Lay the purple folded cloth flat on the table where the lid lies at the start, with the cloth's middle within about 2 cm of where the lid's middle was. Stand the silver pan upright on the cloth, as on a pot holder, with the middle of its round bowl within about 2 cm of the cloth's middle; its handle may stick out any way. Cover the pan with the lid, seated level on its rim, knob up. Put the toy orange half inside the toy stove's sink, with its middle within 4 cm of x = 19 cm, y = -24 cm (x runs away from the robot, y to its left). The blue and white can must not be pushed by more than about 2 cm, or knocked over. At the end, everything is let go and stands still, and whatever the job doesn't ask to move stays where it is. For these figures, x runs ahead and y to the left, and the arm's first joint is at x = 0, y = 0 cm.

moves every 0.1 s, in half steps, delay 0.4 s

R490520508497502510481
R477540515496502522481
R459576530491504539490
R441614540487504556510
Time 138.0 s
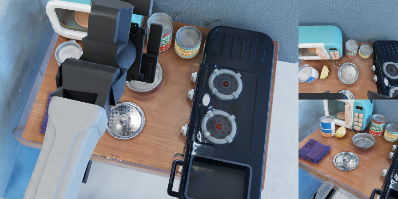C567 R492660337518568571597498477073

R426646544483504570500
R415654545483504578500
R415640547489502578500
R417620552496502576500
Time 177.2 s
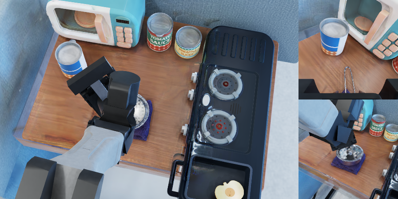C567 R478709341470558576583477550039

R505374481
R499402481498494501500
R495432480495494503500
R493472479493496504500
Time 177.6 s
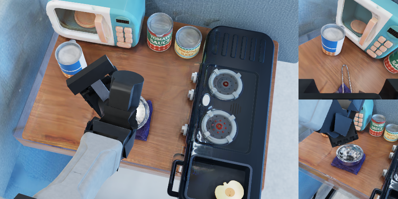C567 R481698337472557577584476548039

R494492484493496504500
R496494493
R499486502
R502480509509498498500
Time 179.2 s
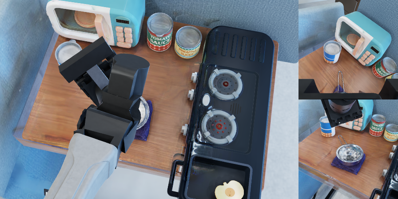C567 R482680335470556578583475550039

R501510496
R501508496
R501508496
hold
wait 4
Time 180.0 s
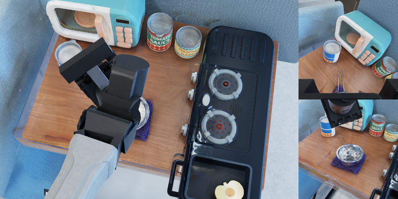C567 R482680335471556577583475549039

hold
hold
hold
hold
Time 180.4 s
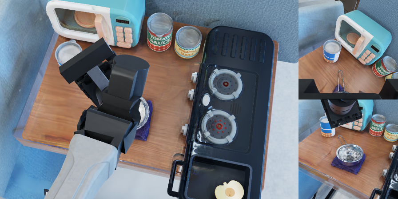C567 R482681335471556577583475549039

hold
hold
hold
hold
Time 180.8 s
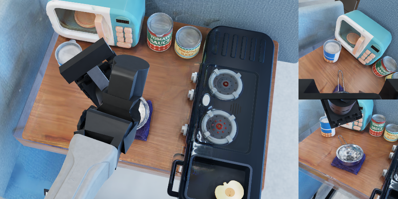C567 R482681335471556577583475549039

hold
hold
hold
hold
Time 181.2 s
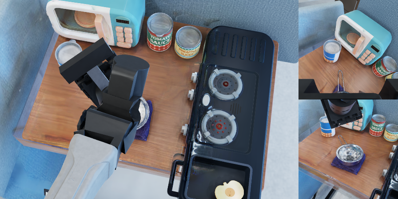C567 R482681335471556577583475549039

done
